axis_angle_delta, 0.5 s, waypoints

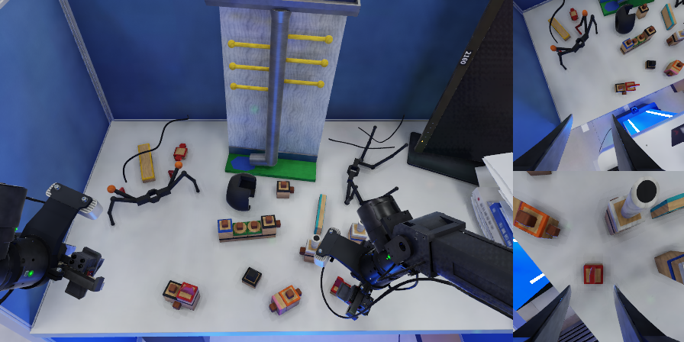R 264 -195 49, 15 21 -97, 82 -57 0, 57. L 246 247 222, 50 -20 -84, -43 -90 -4, 50. Camera -2 2 703, 65 -3 -76, -3 -100 1

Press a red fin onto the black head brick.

right position: 0.0 0.0 0.0
left position: -2.5 1.8 -0.6; rotation: -0.32 -0.17 0.93 9.3; gripper: 5.0
